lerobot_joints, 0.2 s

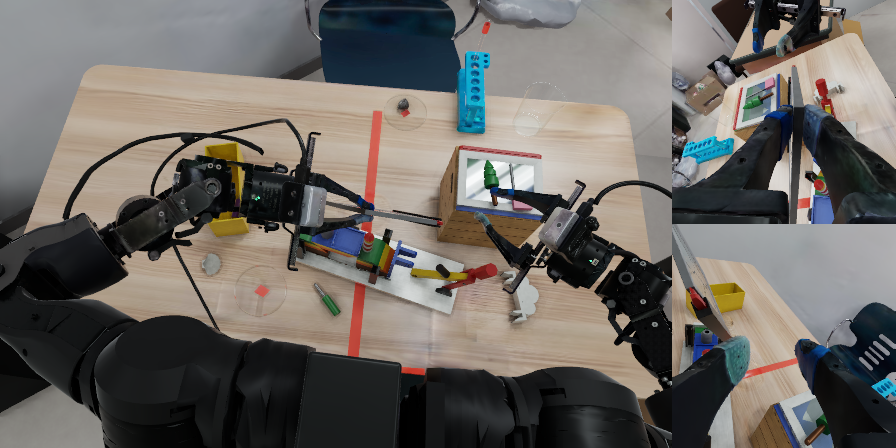R joints -13 62 -5 97 18 38 32, 285 -141 290, 51 85 -10, 83 -46 32, 31. L joints -46 -62 60 112 -27 -40 -14, 240 15 321, 8 -96 -27, -89 5 -45, 6. Camera -6 22 863, 38 5 -92, 13 -99 0
{"right_j1.pos": -13.1, "right_j2.pos": 61.9, "right_j3.pos": -4.6, "right_j4.pos": 97.1, "right_j5.pos": 18.4, "right_j6.pos": 38.1, "right_j7.pos": 32.5, "right_grip.pos": 33, "left_j1.pos": -46.2, "left_j2.pos": -62.4, "left_j3.pos": 60.4, "left_j4.pos": 112.0, "left_j5.pos": -27.4, "left_j6.pos": -39.6, "left_j7.pos": -13.9, "left_grip.pos": 6}

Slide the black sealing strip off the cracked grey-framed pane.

{"right_j1.pos": 0.7, "right_j2.pos": 62.4, "right_j3.pos": -14.2, "right_j4.pos": 91.1, "right_j5.pos": 10.3, "right_j6.pos": 42.4, "right_j7.pos": 42.6, "right_grip.pos": 33, "left_j1.pos": -45.7, "left_j2.pos": -61.7, "left_j3.pos": 62.9, "left_j4.pos": 104.0, "left_j5.pos": -19.3, "left_j6.pos": -38.1, "left_j7.pos": -33.1, "left_grip.pos": 0}
